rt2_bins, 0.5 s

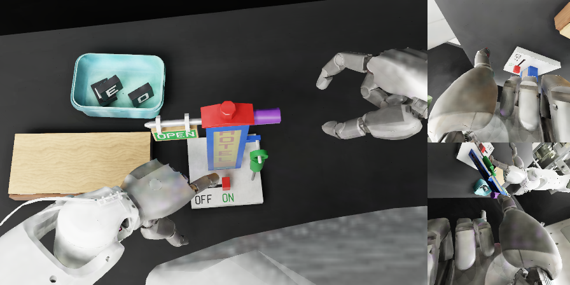R 401 -139 286, 8 61 -79, -99 12 0, 47, tips -51 -68 199, -49 -127 200, -24 -79 96, -4 -83 91, 16 -88 80. L 337 70 64, -8 -26 -96, 81 -57 9, 93, tips -58 44 199, -59 153 198, -25 76 99, -5 79 94, 14 82 84. Camera 191 54 871, 31 -5 -95, -17 -99 0

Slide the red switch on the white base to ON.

0 128 128 128 128 128 128 120 128 128 128 128 128 128 128 128 128 128 128 128 128 128 128 102 157 163 117 135 126 2 128 128 128 128 128 128 128 128 128 128 128 128 128 128 128
